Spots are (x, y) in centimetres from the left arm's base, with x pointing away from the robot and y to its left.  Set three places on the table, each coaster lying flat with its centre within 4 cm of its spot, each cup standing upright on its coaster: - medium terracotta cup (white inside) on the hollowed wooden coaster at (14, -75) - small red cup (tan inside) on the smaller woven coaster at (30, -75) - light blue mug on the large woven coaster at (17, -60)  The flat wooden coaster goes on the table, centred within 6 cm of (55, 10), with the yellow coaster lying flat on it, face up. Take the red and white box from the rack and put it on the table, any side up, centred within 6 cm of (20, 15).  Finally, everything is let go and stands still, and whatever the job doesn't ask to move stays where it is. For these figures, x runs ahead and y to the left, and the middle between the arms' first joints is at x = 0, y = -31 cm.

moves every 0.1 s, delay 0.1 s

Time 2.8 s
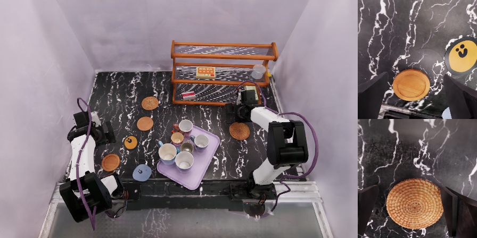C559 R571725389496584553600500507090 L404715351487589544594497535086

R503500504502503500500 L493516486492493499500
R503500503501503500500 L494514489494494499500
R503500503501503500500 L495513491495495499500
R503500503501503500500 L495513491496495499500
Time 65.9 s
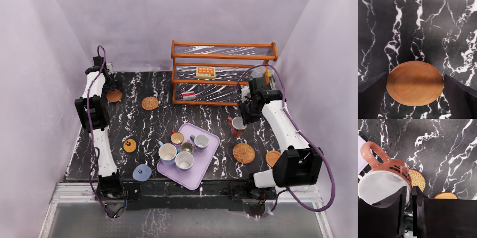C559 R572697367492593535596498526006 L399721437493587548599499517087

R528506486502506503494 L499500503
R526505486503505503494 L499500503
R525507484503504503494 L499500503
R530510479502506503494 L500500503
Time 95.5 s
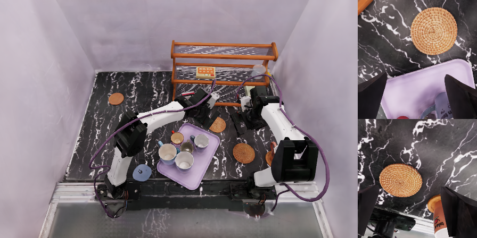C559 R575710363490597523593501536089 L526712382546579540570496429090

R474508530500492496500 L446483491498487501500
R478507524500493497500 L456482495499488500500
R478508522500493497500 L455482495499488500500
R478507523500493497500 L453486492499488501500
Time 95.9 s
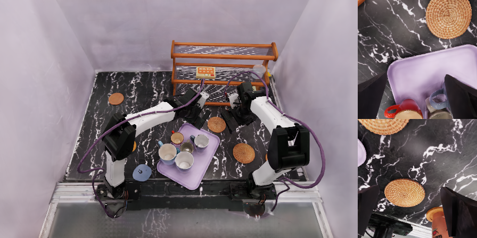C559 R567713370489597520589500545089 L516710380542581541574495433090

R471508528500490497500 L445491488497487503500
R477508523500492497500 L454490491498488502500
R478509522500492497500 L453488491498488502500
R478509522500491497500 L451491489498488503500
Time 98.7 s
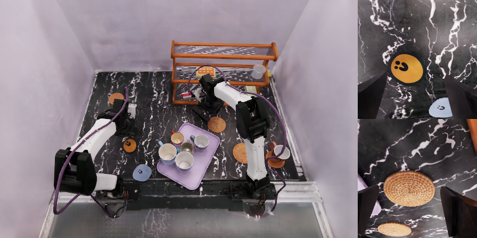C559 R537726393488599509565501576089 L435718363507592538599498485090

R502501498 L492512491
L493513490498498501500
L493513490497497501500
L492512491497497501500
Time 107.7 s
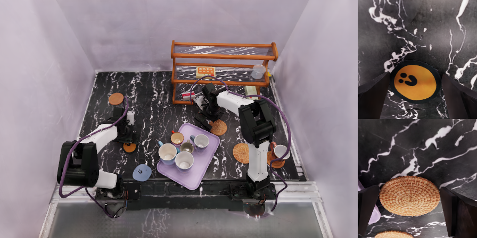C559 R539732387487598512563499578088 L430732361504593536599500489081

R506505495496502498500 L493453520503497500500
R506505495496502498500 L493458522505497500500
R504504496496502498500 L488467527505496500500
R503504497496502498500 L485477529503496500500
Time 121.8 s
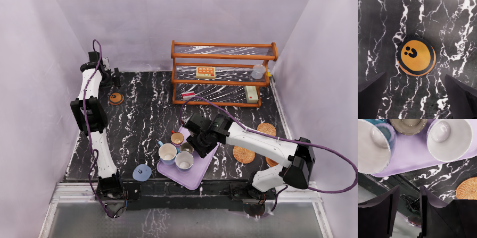C559 R518699331478596519572503570026 L399709434491585551598500518090

R459485497504490504500 L501504500
R450484496505488504500 L501504500
R459486495504489504500 L501504500
R460487496504489504500 L500504500
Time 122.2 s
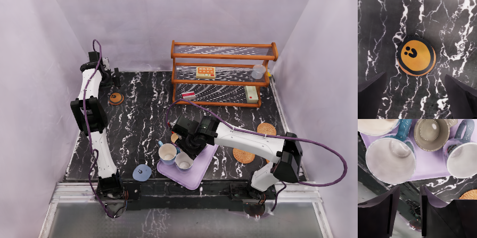C559 R507698330476595518565502576026 L399709434491585551598500518090

R459486497505488504500 L500504500
R450485496505485504500 L500504500
R460488496504487503500 L500504500
R463491497504487503500 L500504500
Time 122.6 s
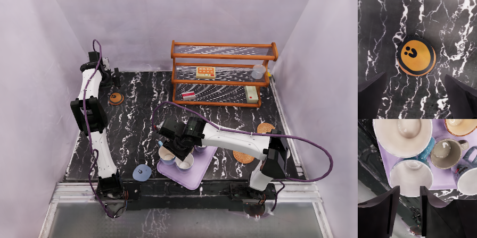C559 R496697329473595518559502581026 L399709434491585551598500518090

R467491498504487503500 L500504500
R464490498504486504500 L501504500
R466491496504486504500 L501504500
R474491497503488504500 L500504500
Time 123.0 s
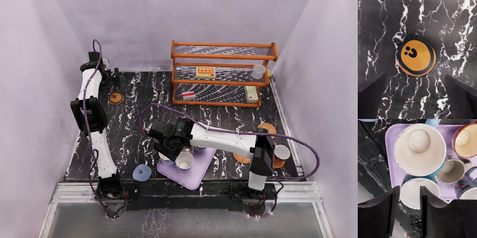C559 R487697329471594517551500586026 L399709434491585551598500518090

R478492497503490504500 L500504500
R480492497502491504500 L500504500
R480493497502491504500 L500504500
R480495496502492504500 L500504500
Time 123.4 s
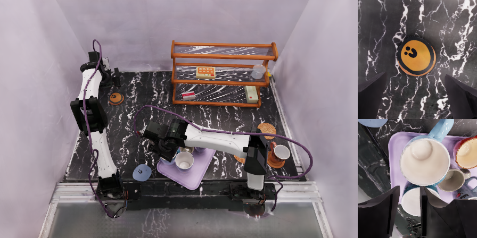C559 R482699329470594517545498589026 L399709434491585551598500518090

R481495496502492505500 L500504500
R481494496501492505500 L501503500
R480493496501492505500 L501504500
R483492496501493505500 L501504500
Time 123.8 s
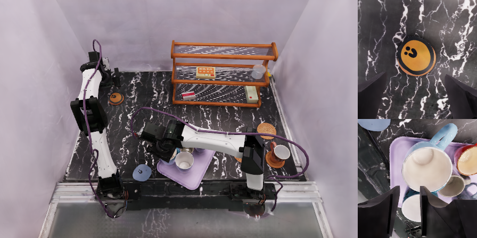C559 R480700329470594517543498590026 L399709434491585551598500518090

R485491495501494505500 L500504500
R487489495501494505500 L500504500
R488489494501494505500 L500504500
R489489495501495504500 L500504500
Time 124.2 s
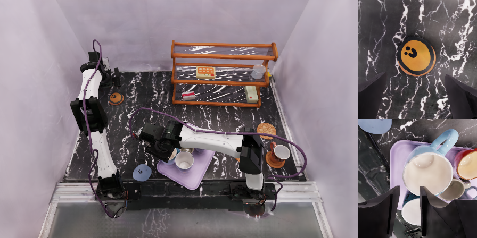C559 R478701330469594516541497591026 L399709434491585551598500518090

R489489495500495504500 L500503500
R490489495500495504500 L500504500
R490489495500495504500 L501504500
R490490495500495504500 L501504500
R490490495500495504500 L500503500
R490490495501495504500 L500504500
R491490495501495504500 L500504500
R491490495501495504500 L500504500
R491490495501495504500 L500503500
R491490495500495504500 L500503500
R491490495501495504500 L501504500
R492490495500496503500 L501504500
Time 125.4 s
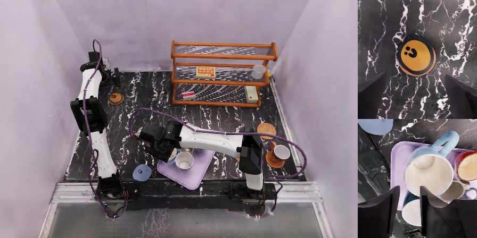C559 R478701329468594516540498592026 L399709434491585551598500518090

R492490496500497503500 L501503500
R492490497500497503500 L500503500
R493491496500497503500 L500503500
R495493496500497502500 L500504500
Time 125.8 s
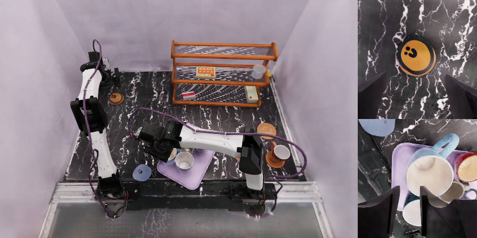C559 R477700329467593516539498592026 L399709434491585551598500518090

R495494496500497502500 L500503500
R495494496500497502500 L501503500
R495494496500497502500 L501503500
R495493496500497502500 L501503500
R496500494500497502500 L500504500
R497507493500497502500 L500504500
R497518494500498502500 L500504500
R499529495 L500503500
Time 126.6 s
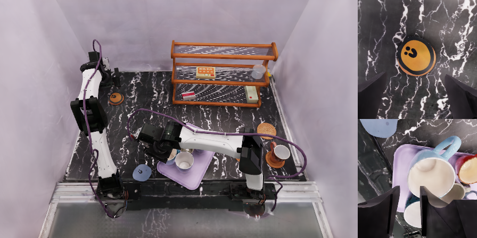C559 R476702328467593516538498592026 L399709434491585551598500518090

R499530497 L500503500
R495527498500499504500 L500503500
R493515498501499505500 L501503500
R492504499501499505500 L501503500
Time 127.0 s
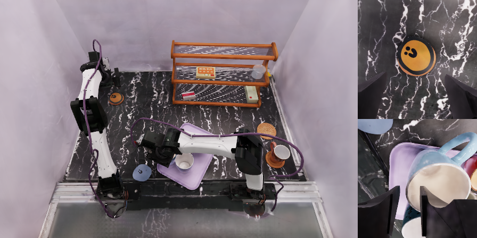C559 R478712328469594515538498593026 L399709434491585551598500518090

R493498499500499504500 L501503500
R496497498500499503500 L500503500
R498497497500499502474 L500503500
R499498497500499501474 L500503500
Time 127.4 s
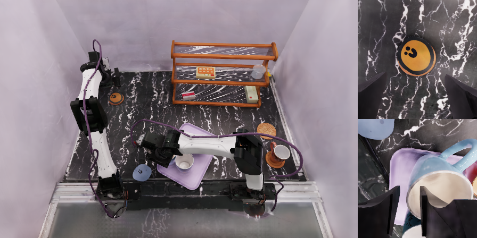C559 R476713328466593516538498593020 L399709434491585551598500518090

R500498497500499501484 L500503500
R500498498500499501494 L500503500
R500498497500499501494 L500503500
R500498497500499501494 L501503500
R500498498 L501503500
R500498498 L501503500
R497489497 L500503500
R494480497 L500503500
R492465498 L500503500
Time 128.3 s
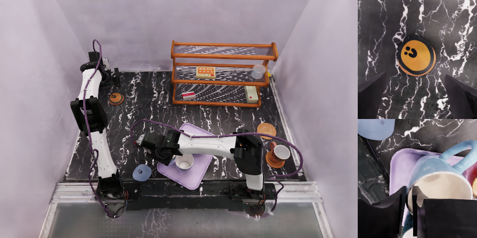C559 R476713328466593516538498593006 L399709434491585551598500518090

R490451499 L500503500
R491452499 L500503500
R496450499 L510502498501500500500
R502453497 L520502495502500500500
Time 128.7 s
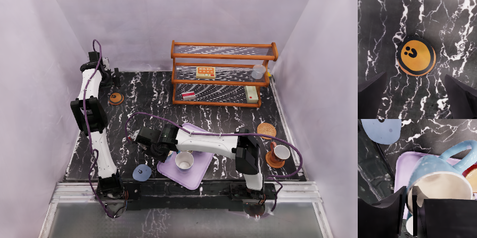C559 R472703328464592516537499593006 L399709434491585551598500518090

R504449497 L529501493504501500500
R504461498 L524488496506500501500
R506459497 L526469501514499503500
R508459497 L527461504519498504500
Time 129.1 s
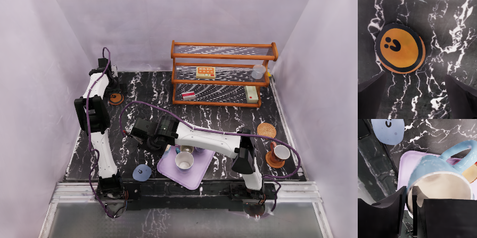C559 R471690328464592516537499593006 L408718430495589546599499514090

R506451497 L534465498519497504500
R505459497 L524468503517497503500
R518466498500503499494 L528471506518497503500
R531474499499506497494 L528475504518496502500
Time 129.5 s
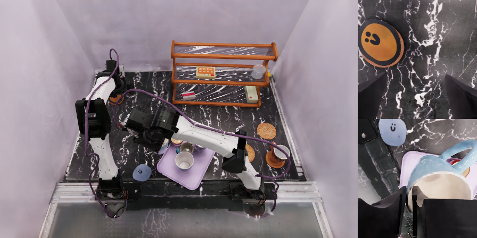C559 R469679329462591516537499593006 L419714428495583555599499512090

R537472501499509497494 L533478497517496503500
R528471502500508500494 L523474501516496502500
R534473506502511503494 L528470504518496502500
R543477510503514504494 L528470504519496502500
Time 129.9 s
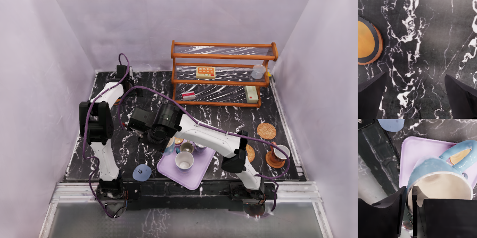C559 R476677327469594514540499592006 L430715426494579561600500510090

R554482512503517504494 L532475498518495502500
R542477513505514507494 L524475500516495501500
R535477515506515509494 L528473502517496501500
R533484515506515509494 L527473502518495501500
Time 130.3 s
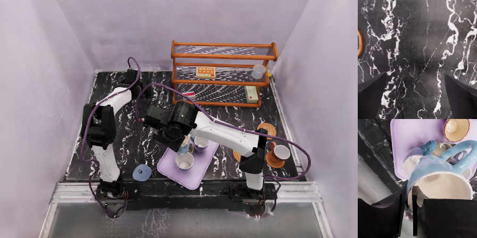C559 R489677328475596515549499587006 L440714424494574567600500509090

R540494515505517506494 L531475499519495501500
R533493514505514505494 L523475500516495501500
R534490515506515506494 L528474500517496500500
R534491514506515507494 L527473501518495500500
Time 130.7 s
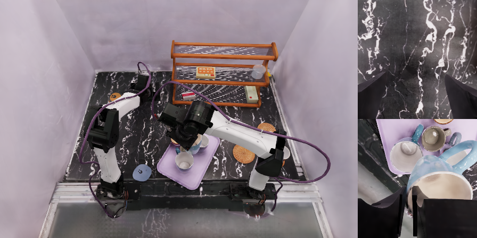C559 R501677330476595520560499580006 L453714422494567574600502506090

R542497514506517505494 L530475498519494500500
R535494513506514504494 L522475499516494499500
R534494513506514505494 L527474499517495499500
R535497514506515505494 L526474500517494499500
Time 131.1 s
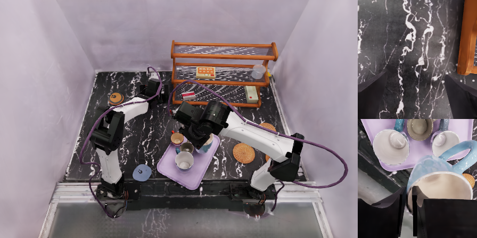C559 R512678332477595524569499572006 L464714420495559580600502505090

R543503514505517503494 L530477499518494499500
R535499511505514503494 L522480499515494499500
R534499511506514503494 L526485498515495499500
R534502512506514503494 L525491499514494500500
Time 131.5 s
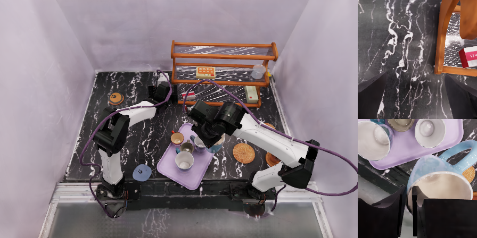C559 R523680334480594527578499563006 L476709418496549587600502504090

R543507513505516502494 L529496498514494500500
R534503512505514502494 L521500498511494500500
R533503511505513502494 L525498498512495500500
R533506511505513502494 L526494501513494499500
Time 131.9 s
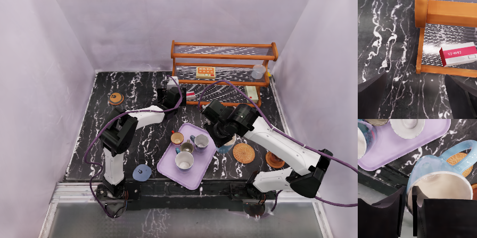C559 R534683336483594530585499552006 L487710417496542591600503503090

R541512512504514501494 L531494502515494499500
R533507509504511501494 L524493503513494499500
R530508508505509502494 L528487504514495499500
R529511509505509502494 L527481508516495498500
